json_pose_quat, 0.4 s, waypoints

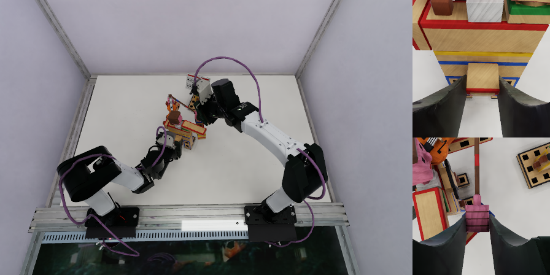R 346 -35 204, 49 64 -59, 79 -62 -2, 24. L 294 60 100, 93 -35 -9, -35 -94 0, 31. Camera -154 -36 928, 48 -3 -88, -2 -100 2
{"right": {"position": [0.346, -0.035, 0.204], "rotation": [0.207, -0.803, -0.385, -0.405], "gripper": 0.024}, "left": {"position": [0.294, 0.060, 0.100], "rotation": [0.121, 0.726, -0.134, 0.664], "gripper": 0.031}}

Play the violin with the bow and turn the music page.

{"right": {"position": [0.345, -0.053, 0.205], "rotation": [0.130, -0.850, -0.263, -0.437], "gripper": 0.020}, "left": {"position": [0.293, 0.059, 0.100], "rotation": [0.122, 0.727, -0.131, 0.663], "gripper": 0.000}}
